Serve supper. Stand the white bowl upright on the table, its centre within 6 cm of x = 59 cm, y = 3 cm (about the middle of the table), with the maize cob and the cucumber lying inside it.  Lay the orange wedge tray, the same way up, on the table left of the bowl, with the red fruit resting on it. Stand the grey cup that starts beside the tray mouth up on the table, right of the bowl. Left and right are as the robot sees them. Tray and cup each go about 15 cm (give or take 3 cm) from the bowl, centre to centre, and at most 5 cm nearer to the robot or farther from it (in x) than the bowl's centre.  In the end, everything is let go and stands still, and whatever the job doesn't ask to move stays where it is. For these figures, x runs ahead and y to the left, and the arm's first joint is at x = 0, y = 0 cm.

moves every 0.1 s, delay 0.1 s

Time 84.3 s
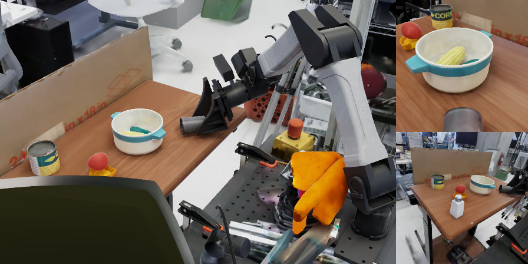C534 R497667504408533477476501597061

R498490502507501479500
R497489502510500475500
R500490500510500472500
R505492499510501470500
R508493499509502470500
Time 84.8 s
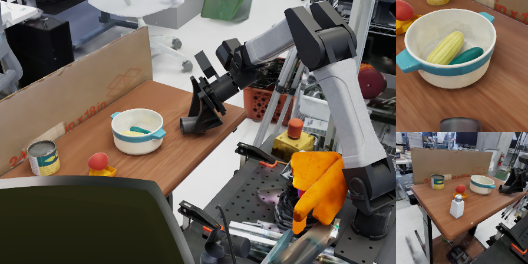C534 R494667505419554480476501597061

R510496499509502469500
R511497499509502469500
R511501500508501468500
R513507498507502467500
R515512497506502466500
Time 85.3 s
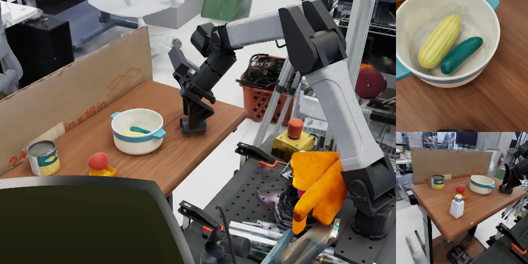C534 R492664506442581489477496597061

R517512495505503466500
R516508496506503466500
R516505497506503467500
R517503497506503470500
R518502496505502473500
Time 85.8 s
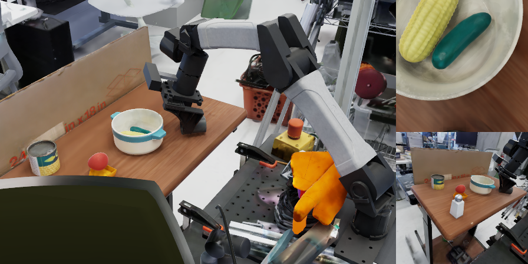C534 R491668506469595496476497597061

R519501496503502478500
R518499496502502482500
R516497496501502487500
R513496496501501491500
R509495497501500494500
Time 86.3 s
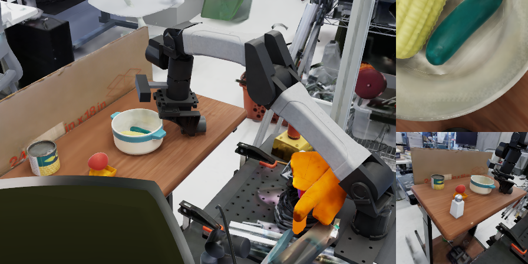C534 R494670505488599499478498598061

R505495498501500495500
R504495498501499496500
R502497498501499497500
R502499497
hold
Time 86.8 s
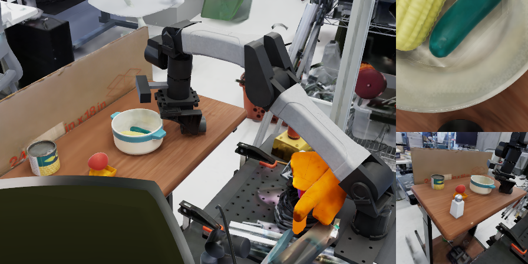C534 R495669505492600500478499597061

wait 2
R499500502
R499500502
R499500502
R499500502
R499500502
hold
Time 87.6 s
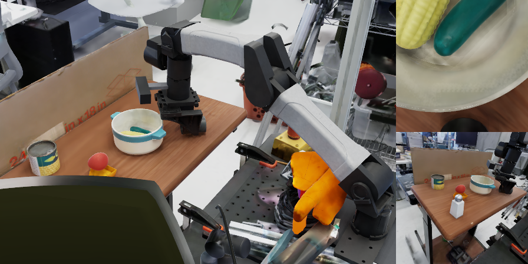C534 R496669504493600500477499597061

hold
hold
hold
hold
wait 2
R499500500500500501466
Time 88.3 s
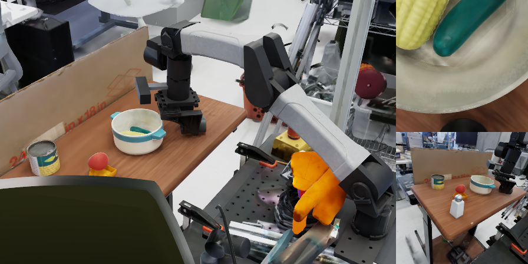C534 R496669504493600500477499597061

R499500500500500501466
R499500500500500501479
R499500500500500501486
R499500500501500500486
R499500500501500500486
R500487500500500504490
R500474500499500508490
